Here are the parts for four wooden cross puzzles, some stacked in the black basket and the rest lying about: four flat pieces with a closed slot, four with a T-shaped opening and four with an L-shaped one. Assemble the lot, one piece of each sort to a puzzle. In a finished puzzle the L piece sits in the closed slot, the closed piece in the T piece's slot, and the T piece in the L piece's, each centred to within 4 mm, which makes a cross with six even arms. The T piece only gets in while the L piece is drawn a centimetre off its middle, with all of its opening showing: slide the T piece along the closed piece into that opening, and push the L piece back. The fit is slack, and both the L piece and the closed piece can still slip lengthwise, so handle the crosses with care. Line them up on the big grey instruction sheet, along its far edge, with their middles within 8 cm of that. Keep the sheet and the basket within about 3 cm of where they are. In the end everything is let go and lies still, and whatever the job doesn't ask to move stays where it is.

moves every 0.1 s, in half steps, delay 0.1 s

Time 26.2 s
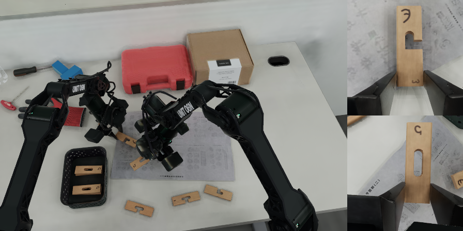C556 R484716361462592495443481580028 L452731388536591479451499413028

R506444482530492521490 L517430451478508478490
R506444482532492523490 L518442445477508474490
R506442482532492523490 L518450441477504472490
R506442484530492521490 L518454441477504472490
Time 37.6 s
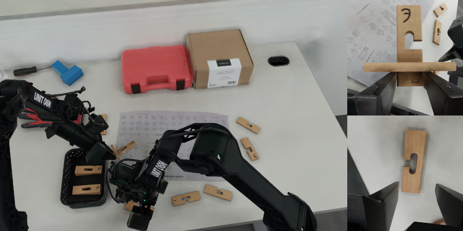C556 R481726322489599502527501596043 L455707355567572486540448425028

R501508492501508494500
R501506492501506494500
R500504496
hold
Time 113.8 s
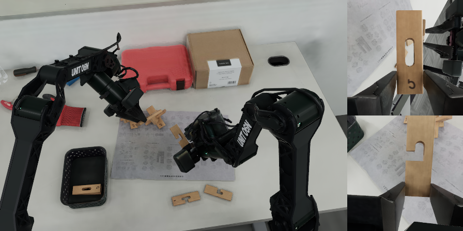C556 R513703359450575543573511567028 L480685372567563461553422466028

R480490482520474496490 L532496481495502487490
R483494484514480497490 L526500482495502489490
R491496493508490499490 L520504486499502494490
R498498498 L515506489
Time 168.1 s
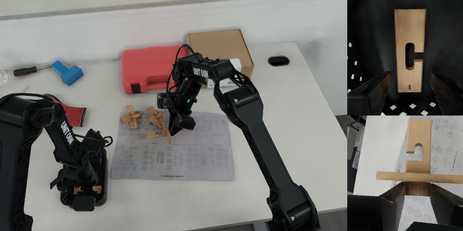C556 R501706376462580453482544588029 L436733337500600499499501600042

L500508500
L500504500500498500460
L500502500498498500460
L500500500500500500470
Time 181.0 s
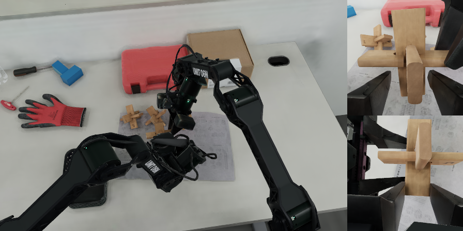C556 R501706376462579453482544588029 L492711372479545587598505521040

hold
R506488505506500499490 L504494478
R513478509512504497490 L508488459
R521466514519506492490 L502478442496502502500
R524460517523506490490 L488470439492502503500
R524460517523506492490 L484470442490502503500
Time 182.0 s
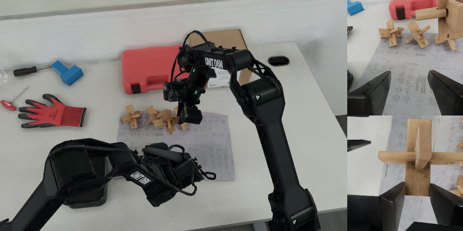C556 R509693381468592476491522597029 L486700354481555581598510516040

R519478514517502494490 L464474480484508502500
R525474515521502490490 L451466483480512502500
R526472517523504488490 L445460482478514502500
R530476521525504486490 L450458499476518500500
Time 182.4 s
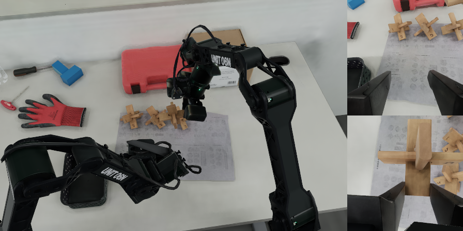C556 R513688384473596489493509599029 L477693350485565574599513509040

R534480521530504485490 L450458515474522499500
R526486517523502488490 L464470519480518498500
R522492516521502490490 L479476534486518497500
R524498519521500488490 L484478555486520495500
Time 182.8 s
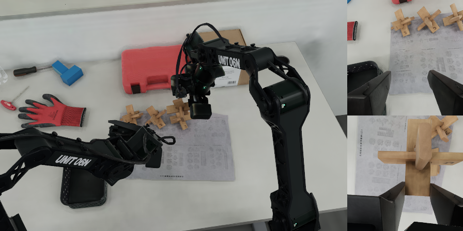C556 R518684388481598507496492600029 L469686353494576564599512495040

R526500519523500488490 L481474566486522495500
R526506517521500488490 L493478568491522493500
R526512517521500488490 L499482570495520493500
R528514517521500486490 L501486572495520493500
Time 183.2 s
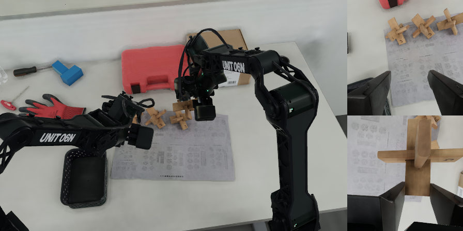C556 R523685391489597521494478597029 L467682366506582557598506480040

R517510512515498489490 L501492548496514496500
R517516512515498489490 L503494549498512496500
R523526514517498488490 L506492561500514496500
R528532517521498486490 L507488575501516494500
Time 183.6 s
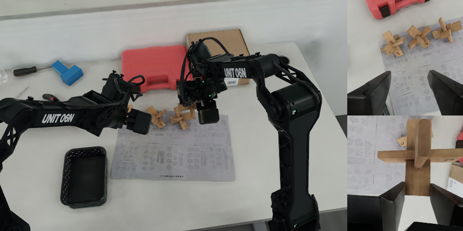C556 R527688394496594533491467594029 L467680377515583554595502470040

R519520514515498489490 L505492551500512496500
R523532514517498488490 L502498520
R530550521522496484490
R529550515520496484490
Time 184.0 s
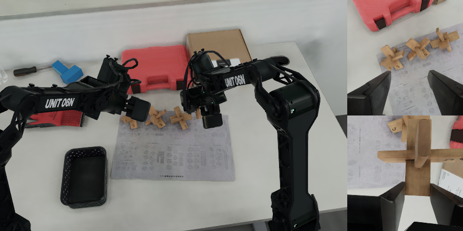C556 R531692396502590543487458590029 L468679385521582553593500464040

R527548515518494484490
R526556517518494484490
R525556515516496485490
R519550512511496489490
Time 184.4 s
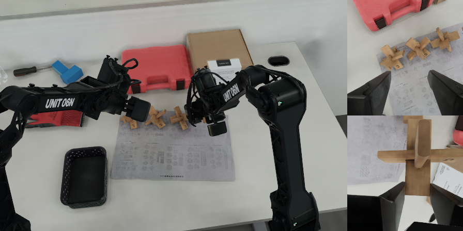C556 R537705400511582556477447582029 L468680385521582553593500464040

R515548510509496493490
R511542507509496493490
R510532503507498495490
R506524503
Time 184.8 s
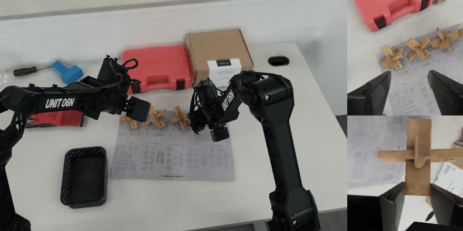C556 R540713402514577562472443577029 L468680385521582553593500464040

R502522500
R502520500
R502516502
R500514502500500498490
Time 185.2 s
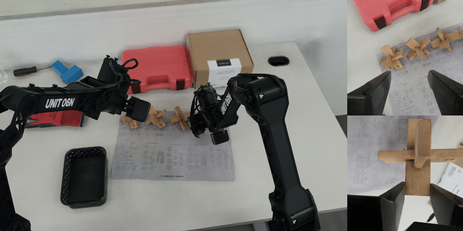C556 R541717402514577562471443577029 L468680385521582553593500464040

R500510502
R502512500
R502512500502500498490
R500508500
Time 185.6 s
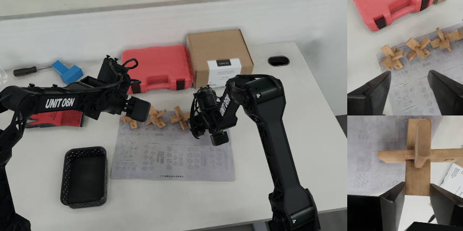C556 R541720402515576563471443577029 L468680385521582553593500464040

hold
hold
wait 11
R500500500500498500516
R500500500500500500516
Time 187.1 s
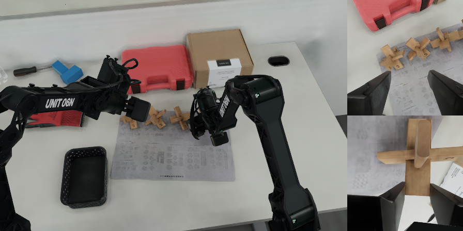C556 R541720402515576563471442576029 L468680385521582553593500464040

R502502500500500500514
hold
hold
hold
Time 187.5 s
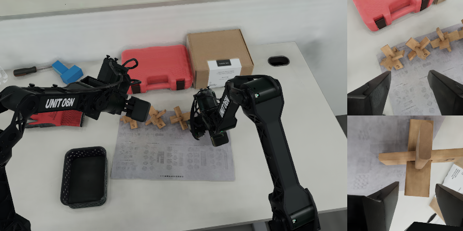C556 R541721402515576563470442576043 L468680385521582553593500464040

hold
R497482486
R493466469
R488438455
R485418444
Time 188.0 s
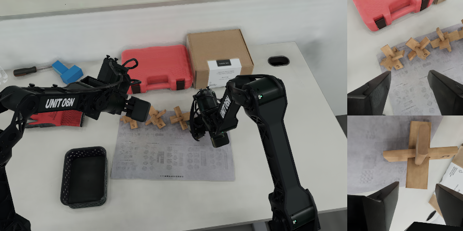C556 R541718400515576563470442576043 L468680385521582553593500464040

R486402442
R489396447
R491392451
R493392453498502500500
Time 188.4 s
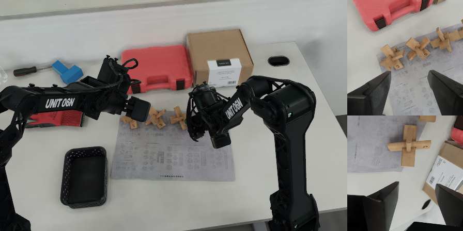C556 R538696388515576564470442576043 L468680385521582553593500464040

R495434471
R499478492
hold
hold
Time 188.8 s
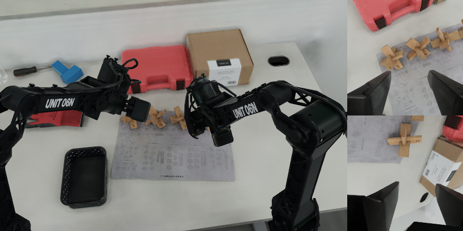C556 R537685383516576563471443577043 L468680385521582553593500464040

hold
hold
hold
hold
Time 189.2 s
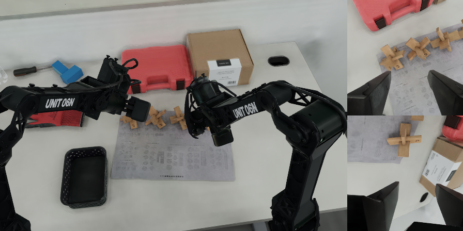C556 R537685383516576563471443577043 L468680385521582553593500464040

hold
hold
hold
hold
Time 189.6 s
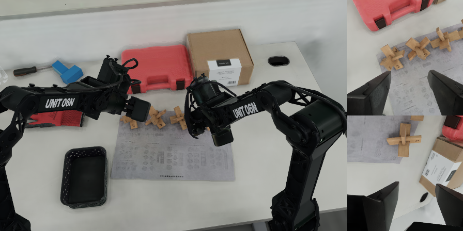C556 R537685383516576563471443577043 L468680385521582553593500464040

hold
hold
hold
hold
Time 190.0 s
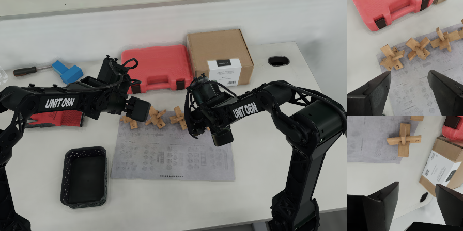C556 R537685383516576563471443576043 L468680385521582553593500464040

done
